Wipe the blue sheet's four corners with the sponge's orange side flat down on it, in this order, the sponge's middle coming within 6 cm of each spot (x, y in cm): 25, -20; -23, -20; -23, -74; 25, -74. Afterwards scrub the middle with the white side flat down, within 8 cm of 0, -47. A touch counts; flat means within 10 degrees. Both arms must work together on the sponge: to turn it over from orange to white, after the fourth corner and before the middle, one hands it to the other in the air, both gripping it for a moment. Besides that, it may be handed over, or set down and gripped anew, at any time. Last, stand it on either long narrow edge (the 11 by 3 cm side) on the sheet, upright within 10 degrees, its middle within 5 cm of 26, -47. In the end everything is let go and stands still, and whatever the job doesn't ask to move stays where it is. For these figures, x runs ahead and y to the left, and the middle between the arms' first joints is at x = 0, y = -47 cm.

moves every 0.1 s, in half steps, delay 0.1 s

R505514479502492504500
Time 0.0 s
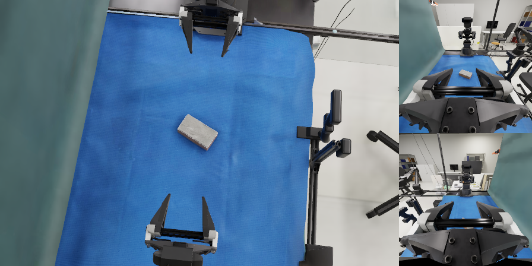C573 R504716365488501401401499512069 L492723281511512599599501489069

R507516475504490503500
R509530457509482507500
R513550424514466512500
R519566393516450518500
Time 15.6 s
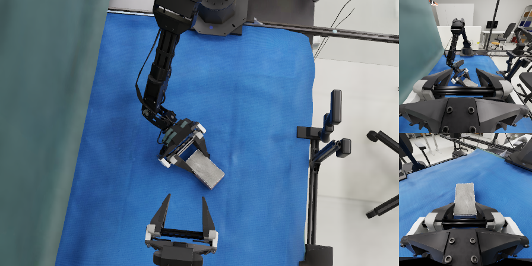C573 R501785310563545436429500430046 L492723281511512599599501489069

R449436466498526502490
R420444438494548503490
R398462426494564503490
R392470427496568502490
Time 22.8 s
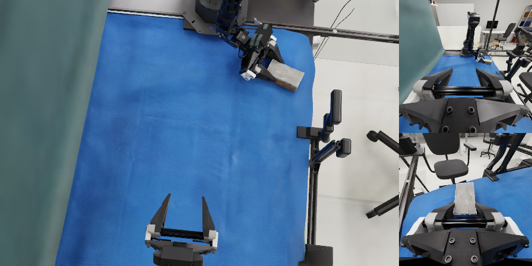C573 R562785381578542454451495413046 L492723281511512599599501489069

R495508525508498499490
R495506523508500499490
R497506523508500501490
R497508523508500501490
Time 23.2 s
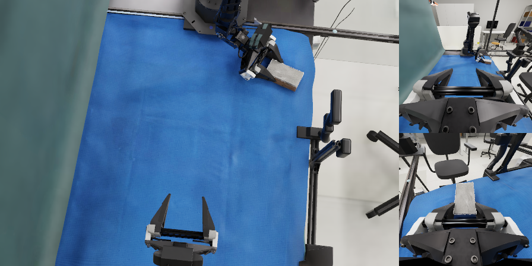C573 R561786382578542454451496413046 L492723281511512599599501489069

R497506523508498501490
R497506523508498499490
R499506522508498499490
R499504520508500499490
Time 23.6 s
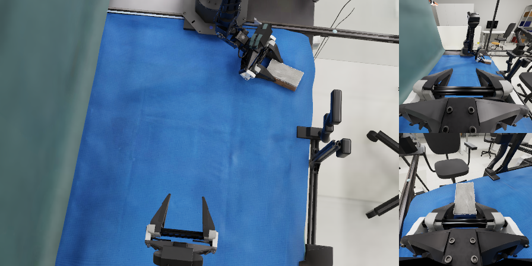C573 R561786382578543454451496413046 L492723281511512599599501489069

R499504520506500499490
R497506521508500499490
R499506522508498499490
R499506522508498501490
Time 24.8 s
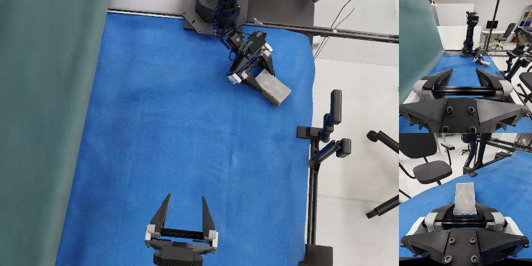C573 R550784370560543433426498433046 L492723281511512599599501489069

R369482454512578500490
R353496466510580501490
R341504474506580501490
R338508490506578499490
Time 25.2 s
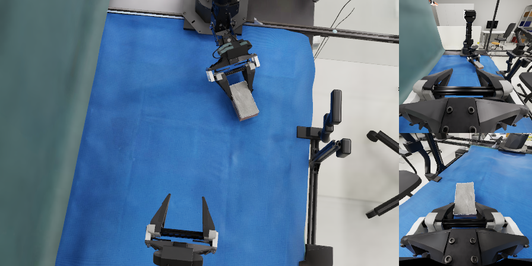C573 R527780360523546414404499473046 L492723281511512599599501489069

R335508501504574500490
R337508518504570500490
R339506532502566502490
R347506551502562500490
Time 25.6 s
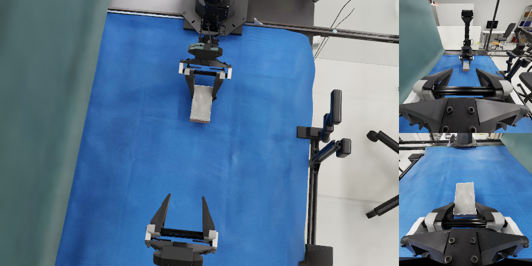C573 R498780359484547413402500518046 L492723281511512599599501489069

R353508565504560500490
R363510580504558500490
R370514591502556500490
R393532592500550500490
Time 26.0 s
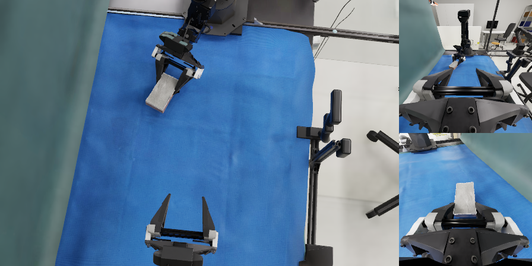C573 R469780371450546427417499556046 L492723281511512599599501489069

R413548592500544500490
R436554587500538500490
R444552584498536500490
R453536576498532500490
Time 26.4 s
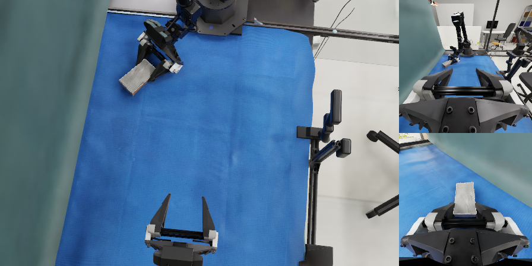C573 R455786383434543439432499573046 L492723281511512599599501489069

R458526580502532498490
R460524580505532493490
R460522569507530491490
R477524527507514491490
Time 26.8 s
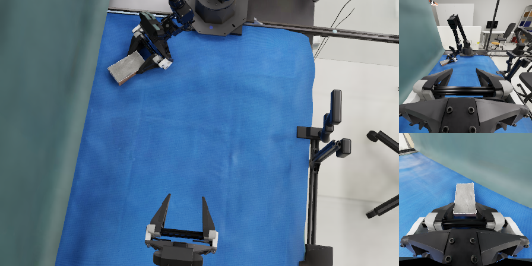C573 R447786390425538447442500582046 L492723281511512599599501489069

R491526491509500491490
R505522459509488491490
R516518435509478491490
R550498413509466489490
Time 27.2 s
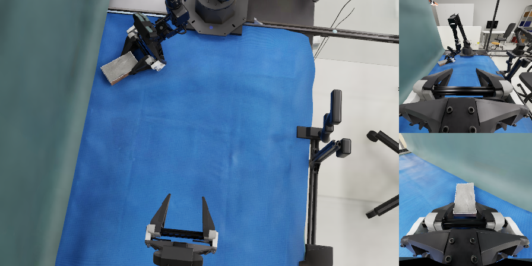C573 R443786388423539449444499583046 L492723281511512599599501489069

R578478399511456489490
R591450394510448499490
R584428401507450511490
R570404413507452537490
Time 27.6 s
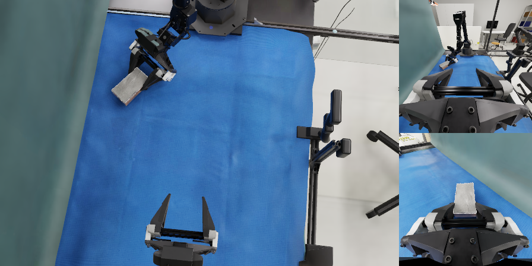C573 R453780371438544434426497567046 L492723281511512599599501489069

R562390418505452560490
R557404426511452575490
R552420433517456585490
R549440441521460588490
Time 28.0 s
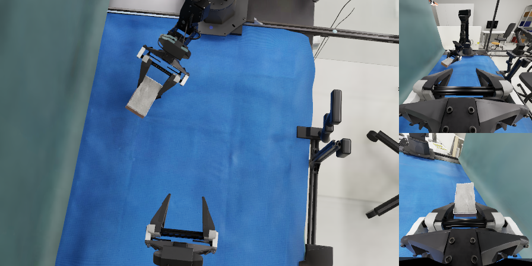C573 R464763357447527420418461542046 L492723281511512599599501489069

R548450448523464590490
R546458450525466590490
R546462452525466590490
R546468450525468590490
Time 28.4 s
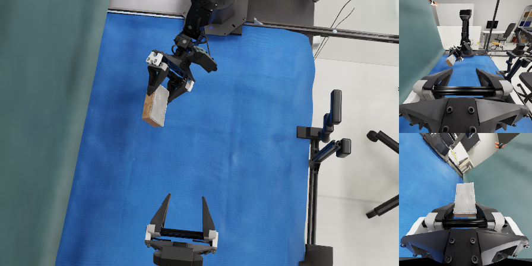C573 R471753348454511412449415516046 L492723281511512599599501489069

R548470452525470590490
R553474453522474592490
R555476457520478594490
R557480459514484597490
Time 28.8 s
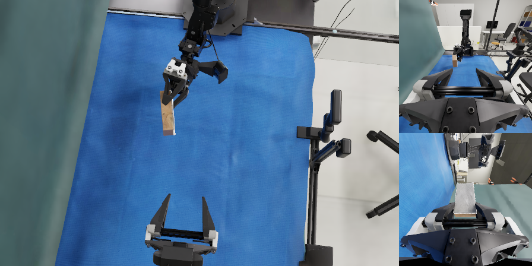C573 R479746340465501406506400496046 L492723281511512599599501489069

R560482460510486597490
R560486462508488596490 L507516521497500494500
R558484463508490596490 L511532543495500491500
R558484463508490596490 L518546564494500487500
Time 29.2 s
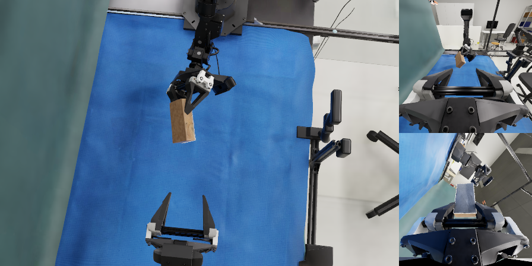C573 R488742334474489404565425491046 L493724283511513599599499489069

R560486464508488596490 L520550576494498483500
R551490471506490576490 L520548582494498481500
R539494477503492558490 L521548584494498481500
R527500487504494532490 L519538572496498484500
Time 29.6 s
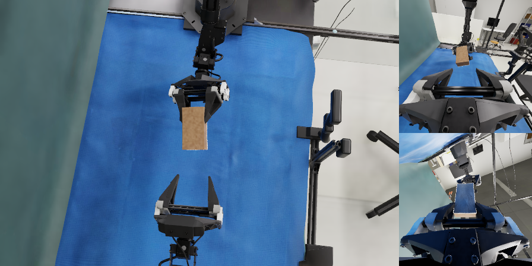C573 R498739328487482403596474492046 L497737297512519597599486490069

R515502492502494514490 L516532563499500488500
R508504497 L511512537501500492500
R506506497 L504498518
R504506498 L501488506
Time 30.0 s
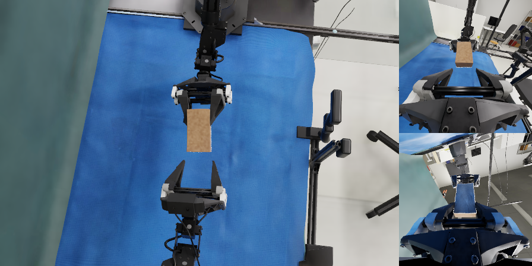C573 R499738327489482402598479493046 L499742305513521597598481491069

R502506500 L500488502
R502506500 L500486502
R502504500 L500488502
R504504500 L498486502
R504506500 L498488502
R502504500 L498488502
R502506500 L498488502
R502506500 L498486502
R502506500 L498486502
R502504500 L498488500
R502504500 L498486502
R502506500 L498488500
R502506500 L497474521502498500500
R502506500 L497458539498496500500
R502506500 L499466555
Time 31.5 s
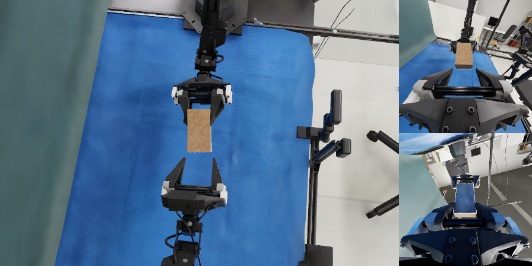C573 R499738327490482402598479493046 L500740308513522597598481491069

R502506500 L500480561
R502506500 L500494561
R502506500 L497496559
R500504500 L497492539
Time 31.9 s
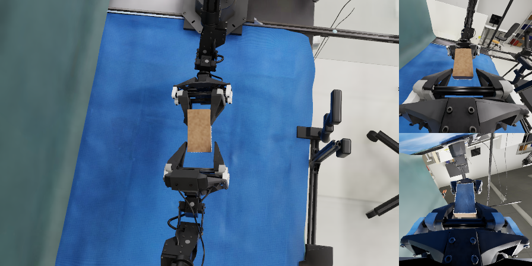C573 R499738327490482402598480494046 L501740317512524596598481492069

L494484519
L493482507
L492482503
L492482503
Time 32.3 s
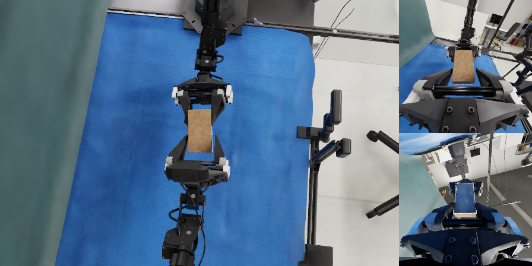C573 R500739327491482402598480494046 L501741320512524596598481492069

L492480503
L492480503
L492480503
L492482501
L492482501
L494484501
L494484501
L496484500
L494484501
L496482500
L496482500
L496484500
L496484500
L496484500
L496486500
L496486500504498500460
L496486500504498500460
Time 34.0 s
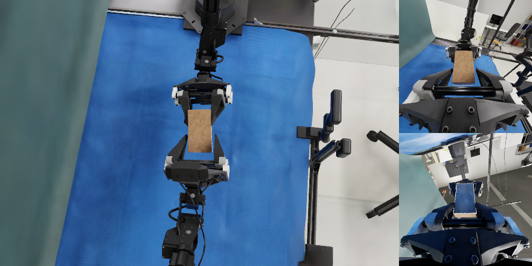C573 R500739327491482402598480494046 L501741320512523596598481492062

L496486500504500500460
L500486500504500501460
L498486500504500501460
L500486500504500501460
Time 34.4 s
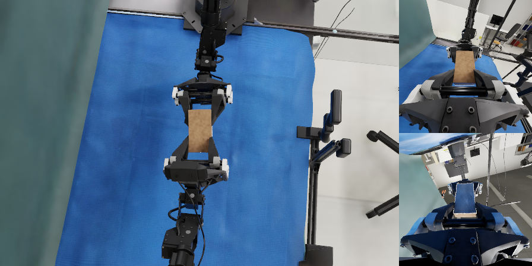C573 R500739327491482402598480495046 L500741321511523597598481493046

L498486500
L498486500
L500484500
L500486500
L500486500
L500486500
L500486500
L500486500
L500486500
L500484500
L500486500
L500486500
L500486500
R502500500500500500523 L500484500
R502502500502500500523 L500486500
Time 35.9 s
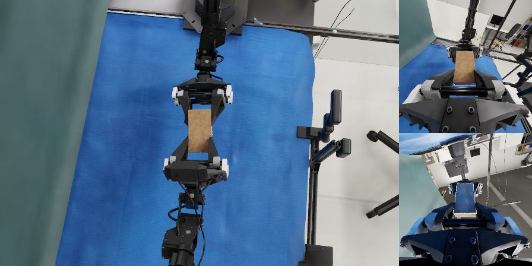C573 R500739327491482402598480494047 L500741321511523597598481493046

R502500500500500500519 L500486500
R504498500 L500488500
R506496499 L500488500
R506496499 L500492498
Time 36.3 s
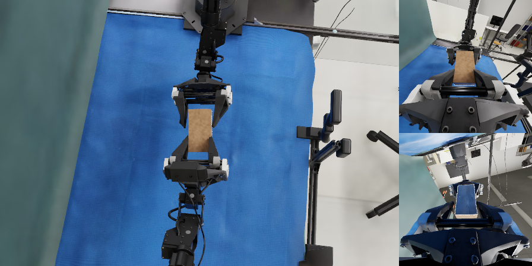C573 R499739327490483402598480493067 L500740321511522597598481493046

R506496499 L500494500
R510500529
R513506557
R508512582498500486500
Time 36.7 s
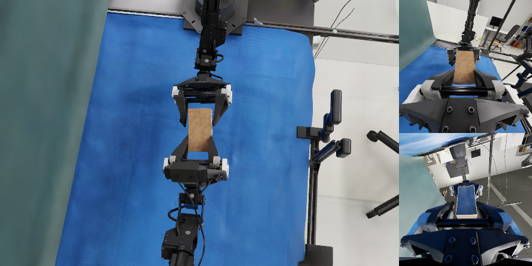C573 R500740329490483402598480493067 L500739321511522597598482493046

R504510592498502472500
R490510566499506448500 L497530494493502505490
R480510537499510432500 L493558491487504510490
R476512517500510423500 L484610486478506517490
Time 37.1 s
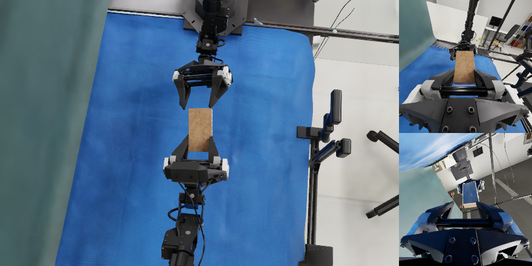C573 R497743341482487402590457490067 L500740321512522597598483492046

R477514511502508419500 L475650479470508522490
R475514511502508419500 L472666473469508524490
R473516511502510419500 L474670471467508524490
R471516510502510419500 L486654469472506520490
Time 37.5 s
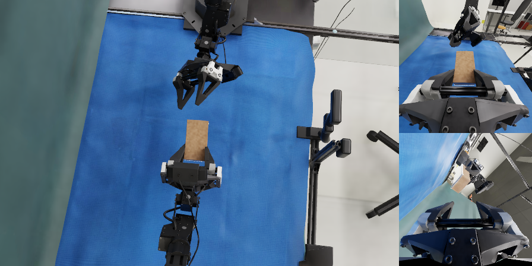C573 R492746343472501404551415484067 L497765319513539591599497488046

R467516508504510419500 L498638470479504513490
R468512506502510421500 L517606476487502506490
R468508504500510423500 L532586480492500501490
R476502499500508437500 L547554506494500501490
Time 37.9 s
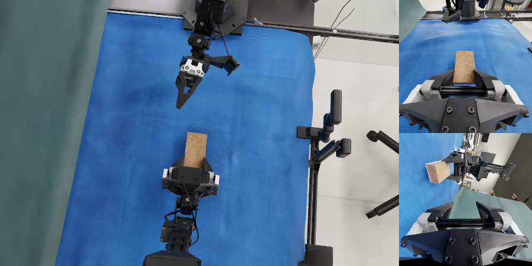C573 R487750345471517406507402480067 L497781317512545588599501486046

R480500499500506454500 L550528532
R489496495499502476500 L516514550
R497492494497500492500 L485516554
R501490494 L444516523
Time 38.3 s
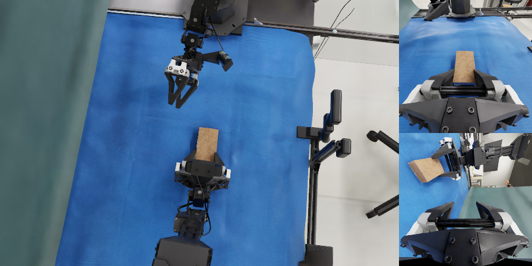C573 R483752345473526408480404479067 L504785323513545588599502484046

R501488494 L423516494494498499490
R503488492 L442514455494498499490
R503488494 L470514423
R503488492 L521512429
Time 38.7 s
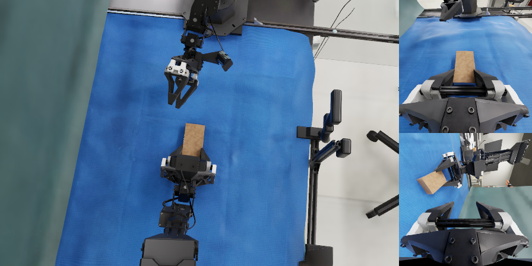C573 R483752345472527408480404479067 L494785322512546588599502486046

R501488492 L556510445
R501488492 L564484484
R503488494 L560458513
R503488492 L503426528503490492490
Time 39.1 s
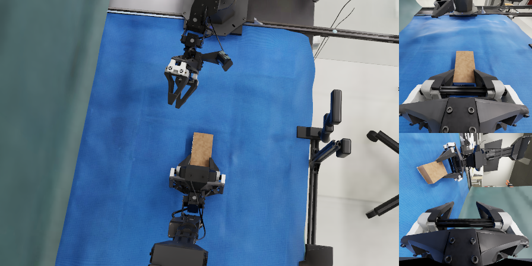C573 R483752345472526408480404479067 L502784319512547587599502485046

R503488494 L460402531512480480490
R503488492 L409404517521470471490
R503488492 L382412505526464465490
R501488492 L392438493522468469490
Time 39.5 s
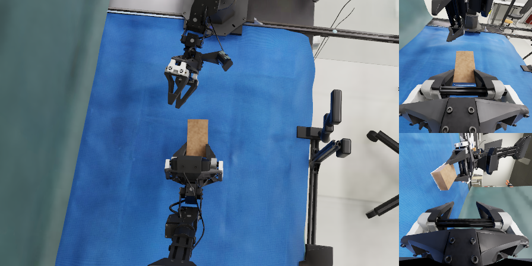C573 R483752345472526408480404479067 L495768324507538592599490496046

R501488492 L418458486517476478490
R501488492 L458482485508488487490
R503488492 L486496486501496494490
R503490494 L497508488
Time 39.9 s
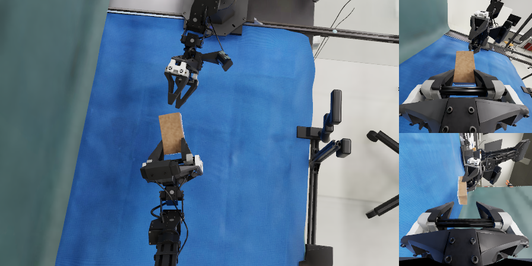C573 R483752345472526407480404479067 L482759324499527596597477508046

R501490494 L497510488
R501492496 L499510488
R503492494 L499510488
R501492496 L497510488
R501494496 L497510488
R501492496 L497510488
R503492496 L499510488
R503492496 L499510488
R501492496 L499510488
R501492496 L497510488
R501492496 L499510488
R501492496 L497506492
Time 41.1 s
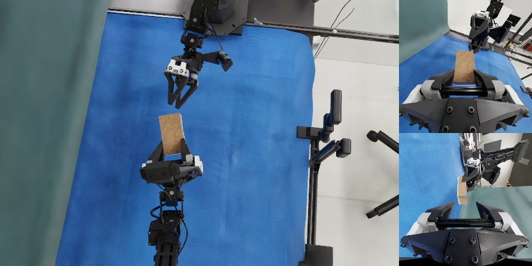C573 R483752345473526407480404479067 L482759324499528596597477508046

R503492496 L497506492
R501492496 L497506492
R501496496 L497506492
R500496496 L497508492
R502496498 L497508492
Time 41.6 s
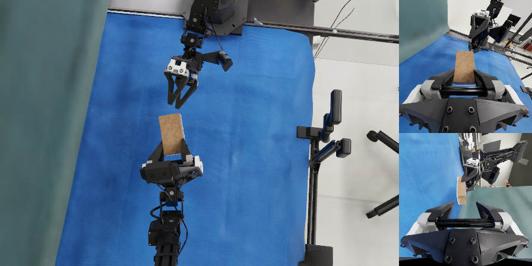C573 R483751345473525407480404480067 L482759324499528596597477508046

R502496498 L497508492
L497506492
L497508492
L497508492
R499514480 L497508492
R499530462502500500500 L497504494
R495538444
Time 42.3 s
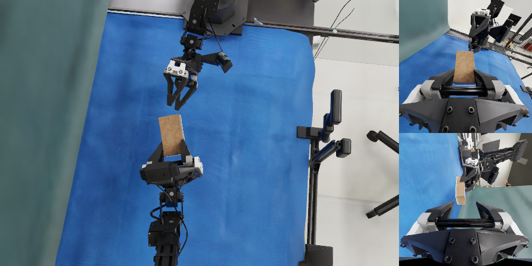C573 R483752343472524407480404481067 L482760323499529596597477508046

R492534436
R486526437
R485522441
R494516465
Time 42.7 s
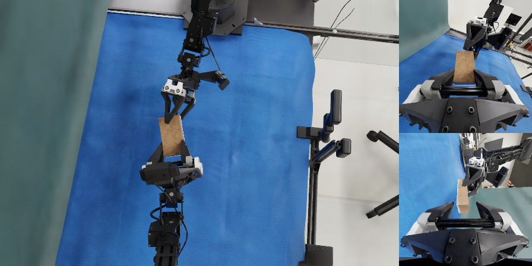C573 R481757333472525407480404480067 L482760323499529596597477508046

R500508484
R503504494
R501502496
R502504498
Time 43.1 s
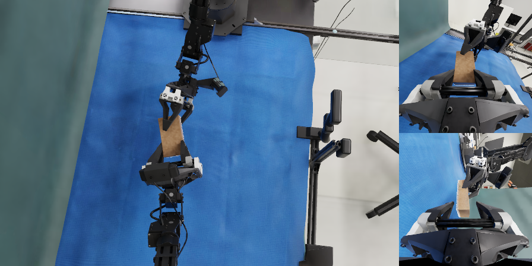C573 R480758329472525407480404480067 L482760323499529596597477508046

R504504500
R504502500
R504502500
R504504500
R504504500
R504504500
R504504500
R504502500
R504504500
R504504500
R504504500500498502460
R504504500500498502460
R504504500502498502460
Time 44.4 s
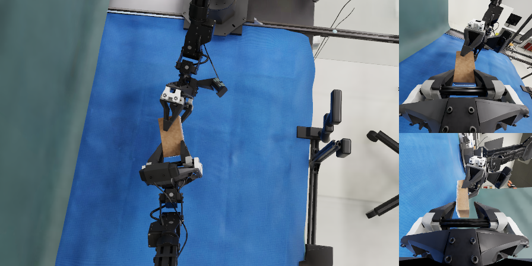C573 R480758329472525407480404481045 L482760323499529596597477508046

R504504500502498502465
R504502500500498502477
R502500500500500502480
R504500500500498502480 L502504500
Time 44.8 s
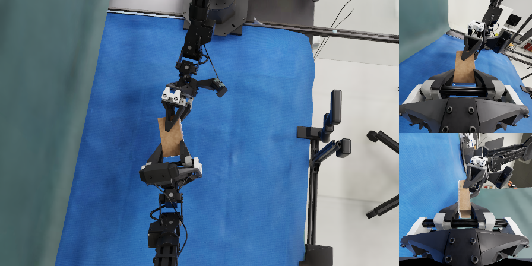C573 R480759329472525407480404480020 L482760323499528596597477508046

R504500500500498502480
R504500500 L502504500
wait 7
L500502500500500500524
L500502500500500500524
L500498502500500500520
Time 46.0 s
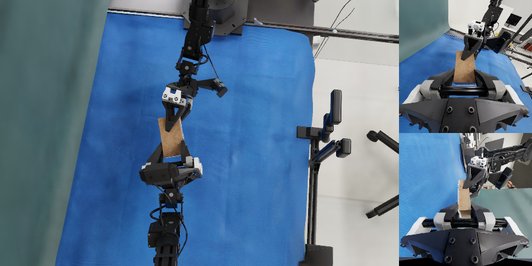C573 R480759329473525407481404480020 L482760323499529596597477508057

L500496502
hold
L500496502
L498496502
L499488476
L502482449
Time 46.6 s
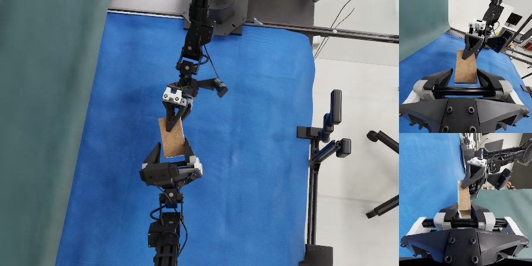C573 R480758329473525407481404480020 L482761322499530595597477509068

L502464419
L504452401
R486504502496508486490 L505440393
R470508504491516475490 L504434391
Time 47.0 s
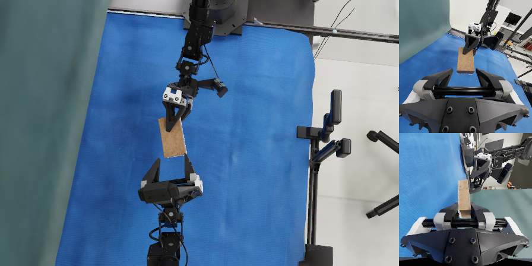C573 R480759329472525407480404480020 L482755309499529596597477509068

R447516509485528458490 L505442411
R427522509479536448490 L505456429
R412520509477540442490 L503480459
R410518507474540441490 L502496484
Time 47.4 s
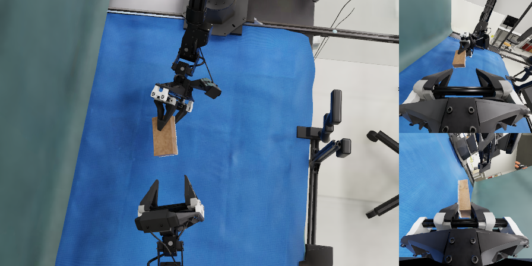C573 R473762331465526410451413494020 L482745294498528596597477509068

R412518507474540441490 L501502496
R410518507475542443490
R412520509477542442490
R412522509477540442490
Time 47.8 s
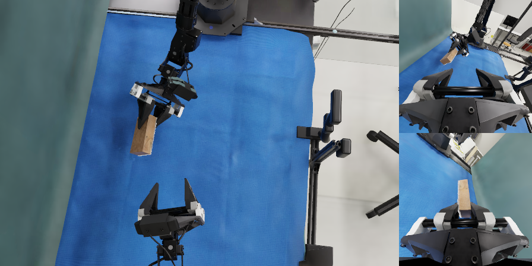C573 R460766333455528416424439521020 L482744293498528596597477509068

R412520509477540442490 L502504500
R412520509477540442490 L502504500
R412524507477540442490
R414528507479538444490
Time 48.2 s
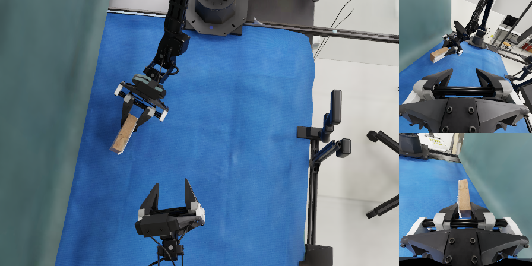C573 R447771334447536423415476547020 L483744293498529596597476509068

R432546501485526464490
R451558492492514483490
R472550489498504496490
R483534490
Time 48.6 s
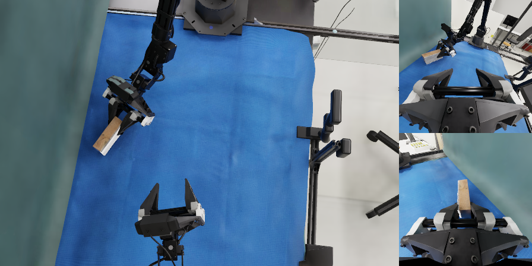C573 R438780335445543428420500561020 L483745293498529596597476509068

R487514492
R487504496
R490498497
R490498499
